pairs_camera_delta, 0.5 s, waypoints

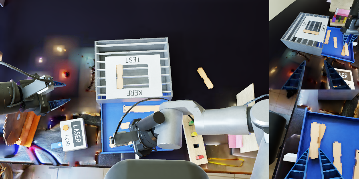R -13 181 1102, -41 32 85, -22 -94 25, 21. L -220 10 983, 75 -10 65, 32 92 -23, 45. Camera 1142, 0 -25 -97

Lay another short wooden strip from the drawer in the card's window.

R: position x=-1 y=-7 z=-14 rotation rx=+0.4 ry=-0.2 rz=+0.1 grip=-7 | L: position x=+0 y=+0 z=+0 grip=+1
